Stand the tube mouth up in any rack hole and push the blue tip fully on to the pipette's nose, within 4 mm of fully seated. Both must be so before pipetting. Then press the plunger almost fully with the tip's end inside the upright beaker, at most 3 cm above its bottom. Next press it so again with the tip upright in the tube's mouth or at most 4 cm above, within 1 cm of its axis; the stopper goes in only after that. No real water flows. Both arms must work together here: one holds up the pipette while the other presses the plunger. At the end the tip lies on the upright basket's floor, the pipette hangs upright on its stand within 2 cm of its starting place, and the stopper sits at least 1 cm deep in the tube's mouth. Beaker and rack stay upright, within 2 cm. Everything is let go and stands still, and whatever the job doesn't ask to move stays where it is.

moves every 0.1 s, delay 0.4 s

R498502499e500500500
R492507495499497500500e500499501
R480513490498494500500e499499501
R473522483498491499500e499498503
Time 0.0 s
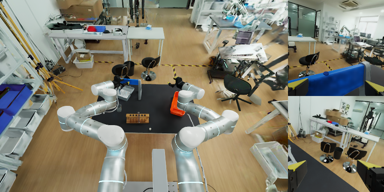C550 R580747512447533578578485560085e657707365 L461746508566534567575484436084e374699367

R464531476497488500500e498497503
R456532469496486502500e498497504
R450534462496484502500e498496505
R448537455496484502500e498496505
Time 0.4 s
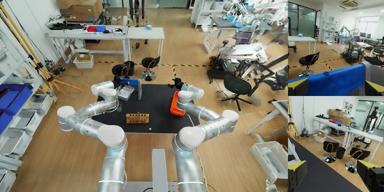C550 R575752509441534573574485566085e657707365 L461746508566534567575484436084e374699367

R446538447497483503500e497495506
R444535440498482505500e497495506
R445532436498483507500e497495506
R448529433498485508500e497495507
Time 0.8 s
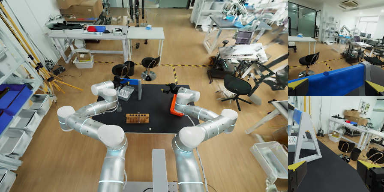C550 R557765497427535558559489580085e656706367 L461746508566534567575484436084e374699367

R451524430498487509500e497495507
R453519428498488509500e497495507
R458515429499490509500e496495507
R463512432499493510500e496495507
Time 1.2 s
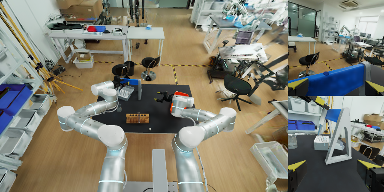C550 R535778474412527539539494592085e655704369 L461746508566534567575484436084e374699367

R469509435499495509500e497495506
R474506440499497508500e497495506
R479504446499498507500e497495505
R483503452498499505500e497496505
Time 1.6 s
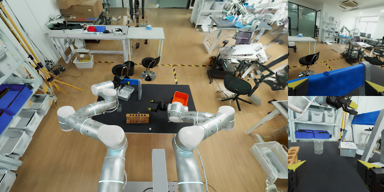C550 R516783445405512528527497596085e654702371 L461746508566534567575484436084e374699367

R487503458498501504500e497496504
R489501464499502503500e498497504
R492501472499501502500e498497503
R495500480499501502500e498498503
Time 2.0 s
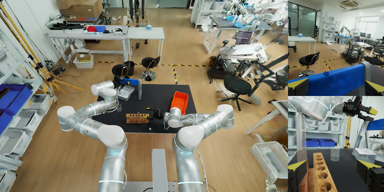C550 R507784427404503527527498596085e653701373 L461746508566534567575484436084e374699367

R498501487e499498502
R499502493e499499501
R500501497
hold
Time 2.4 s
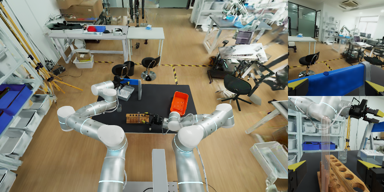C550 R504784418405500530530499595085e652700374 L461746508566534567575484436084e374699367

hold
hold
R494501500500500500460
R488501502500500500460
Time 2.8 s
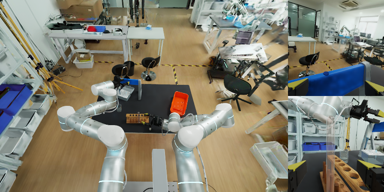C550 R504785417405500530530500595085e652700374 L461746508566534567575484436084e374699367

R484499505500499500468
R483497507500499501487
R486497507
R486498505
R486499506
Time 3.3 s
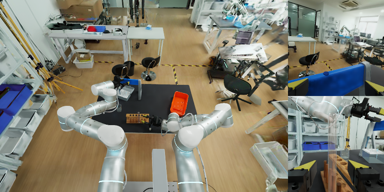C550 R501786417404501530530500596044e651702376 L461746508566534567575484436084e374699367

R483497506
R485497506
R491497505501500500460
R497498504501500500460
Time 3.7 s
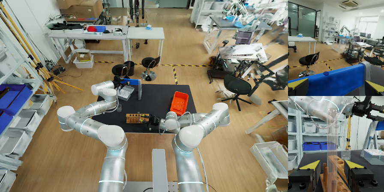C550 R496786418404500529529501596041e649705380 L461746508566534567575484436084e374699367

R499499502500500500474
R499499502500500500482
R499499502500500500482
R499499502500500500482
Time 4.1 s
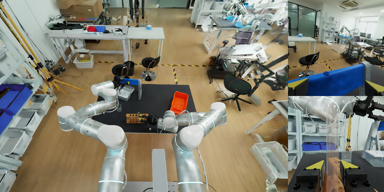C550 R493785420404500529529500596019e647707382 L461746508566534567575484436084e374699367

R499482501
R500464500
R499445501
R498438502
R497456503503500502490
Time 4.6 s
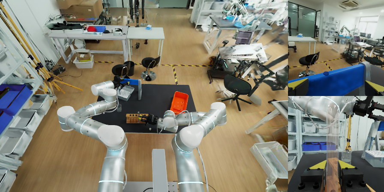C550 R493784420404502529529501596019e648705381 L461746508566534567575484436084e374699367

R497478504503500502490
R500496501
hold
hold
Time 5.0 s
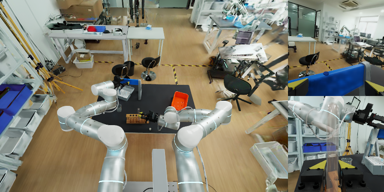C550 R492766420404500529529500596019e650697378 L461746508566534567575484436084e374699367

R501499500496501501490 L500497496500500500460
R501499500492500502490 L501495492500500500460
R500499500491500503490 L501494491500500500473
R500499501492500503490 L501493491500500500492
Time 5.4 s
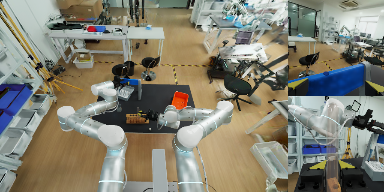C550 R492765420404500529529501596019e650697377 L461746508566534567575484435078e373699366

R500501500492500502490 L501493492
R501501500494500501490 L501494493
R501501501494501501490 L501495493
R500500501495501502490e503510496 L500495494
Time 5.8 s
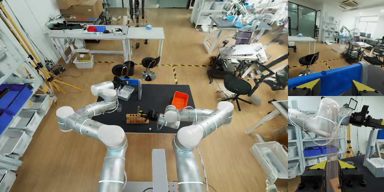C550 R492765420404500529529513595019e651698377 L461745506565534567575484436045e373698365

R500499501495500502490e503511495 L500495495
R501500502496500501490 L501496495
R501501502497500501490 L501496495
R500500502496501501490 L501496496
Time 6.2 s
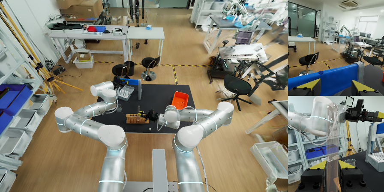C550 R492765419404500529529521593019e651699376 L461743503565534567575484436045e372696363

R501501501496501501490 L500496496
R501501501497500501490e502507497 L500496496
R500500501497500501490 L500496496
R501501500496500501490 L500496496
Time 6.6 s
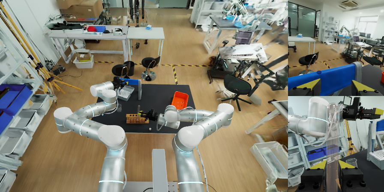C550 R492765420404500530528528592019e652702375 L461742501565534567575484436045e372696361

R501501500496500500490 L500496496
R500500501497500501490 L500497496
R500500501497500501490e502509496 L500497497
R500500501497500501490 L501496497
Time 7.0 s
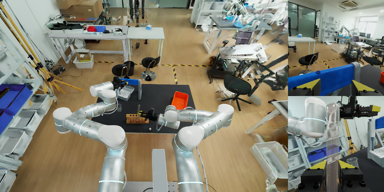C550 R492765420404500529527533590019e652703374 L461741500565534567575484436045e371695360

R501500501497501501490 L501496497
R501500502477501506490 L500497498
R501500501456500511490
R500498504452501513490 L500499499510506511500
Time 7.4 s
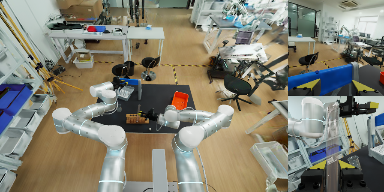C550 R492765420404500529527538589019e653706373 L462740499565534567575484436045e371694360

R501497506452502514490 L500499499521511522500
R501498506451502514490e500539485 L496502501523512525500
R502498507451502514490 L494505501523511526500
R502497510451502513490 L493503502523511526500
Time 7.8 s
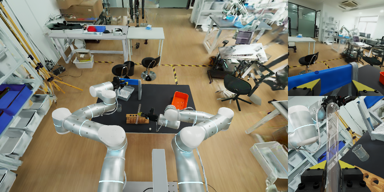C550 R492765418404501528515586549019e653715370 L463739498566534567571501430045e371696359

R502498510451502513490 L495504501522511525500
R501499509451501513490e495514501 L493503502513506515500
R501500508452501513490 L494504501502500503500
R501501508452501513490 L496502501
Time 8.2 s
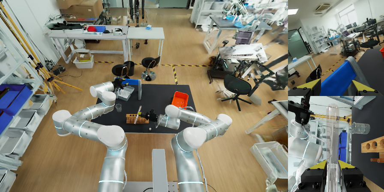C550 R492765418404501528496599485019e652725367 L463739498566533567551545427045e370700358

R501501508451501513490
R501503507450501512490
R501505505450501512490
R501506504472500506490
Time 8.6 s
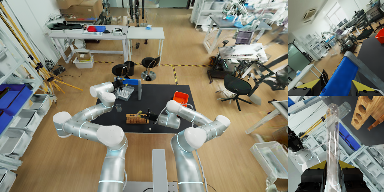C550 R492764418404500528477560424019e651729368 L462739498566534568541559431045e370702357

R501507504493500501490
R499502501
hold
hold
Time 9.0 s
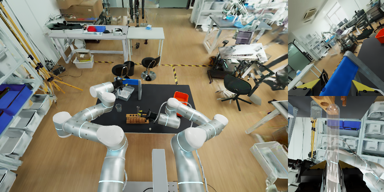C550 R493765420404500529471500404019e649730370 L462739498565534568541559431045e370702357

hold
hold
hold
hold
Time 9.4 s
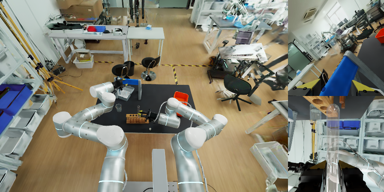C550 R493765420404500529471500404019e649731369 L462740498565534568541559431045e370702357

R505501503500502500490
R510501507500504500490
R513502510500506500490
R514501511500506500490
R514501510500505500490
R515501510501505500490
R511500508501504500490e508499483
R511500508500504500490e508499483
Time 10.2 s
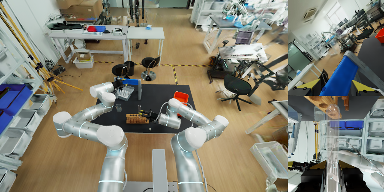C550 R496766423406500535465499406019e651731366 L462740498565534568541559431045e370702357

R510493505502504500490
R513498508502505500490
R515501510501505500490
R515501511500505500490
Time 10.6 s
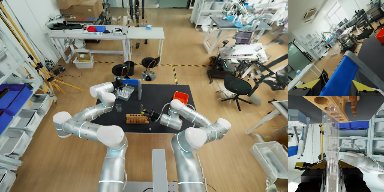C550 R501767426409500540460499409019e653732360 L462740498565534568541559431045e370702357

R514501511500506500490
R510501508501504499490
R506506503
R503511501
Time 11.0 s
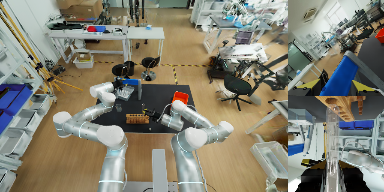C550 R505767429411500545455499411019e654733356 L462740498565534568541559431045e370702357

R502509502
R502511501
R502514501
R502517501
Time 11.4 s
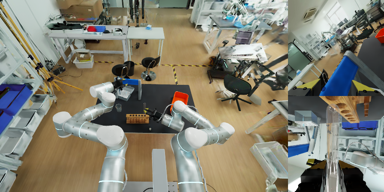C550 R507769431412500548452500412019e655734353 L462740498565534568541559431045e370702357

R502518501
R502518501
R502515501
R503515501
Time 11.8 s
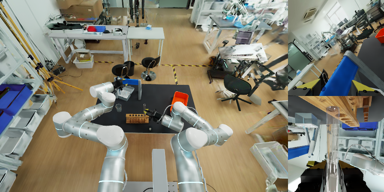C550 R507773431412500548452500412019e653739352 L462740498565534568541559431045e370702357

R502516501
R502517501
R502517501
R502518501
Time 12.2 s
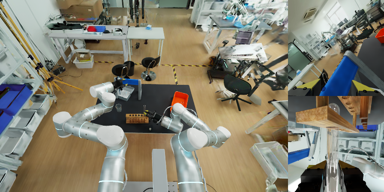C550 R507779431412500548452501412019e651745350 L462740498565534568541559431045e370702357

R502515501
R503509501499501500526
R503504501500501500526e499504494
R502502501500501500521
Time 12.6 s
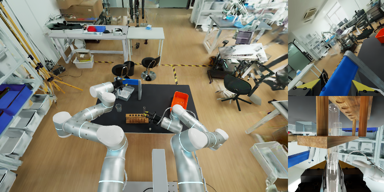C550 R507785431412500548452501412019e649750348 L462740498565534568541559431045e370702357

R501500500500500500505
hold
hold
hold
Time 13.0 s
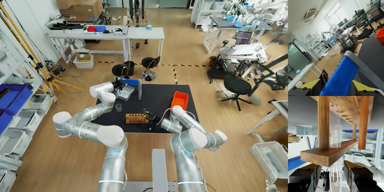C550 R508787431413500548452500413043e648752346 L462740498565534568541559431045e370702357

R517487493
R533474484
R542467481501501500460
R542466481501501500460
R520470501500496500470
R500475522500491500489
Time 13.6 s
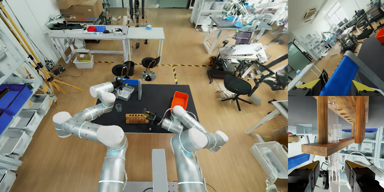C550 R513783427412500548452500412044e651748343 L462740498565534568541559431045e370702357

R486474534502488500500
R485475536502487500500
R490484524502492500500
R495492515
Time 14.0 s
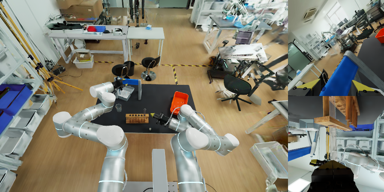C550 R522772425409500542458498409000e656738340 L462740498565534568541559431045e370702357

R498500502
hold
hold
hold
